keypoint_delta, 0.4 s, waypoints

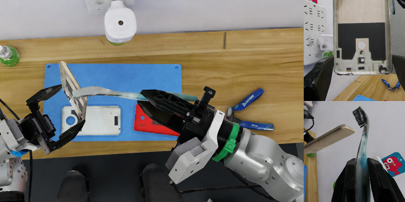R 25 498 91, -89 4 45, 23 -82 52, 15. L -106 640 103, 78 -40 48, 53 1 -85, 71. Camera 864, 6 98 18, 100 -6 0

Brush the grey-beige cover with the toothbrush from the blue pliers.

R500500500505488512498512496 L504503499478496530524498461
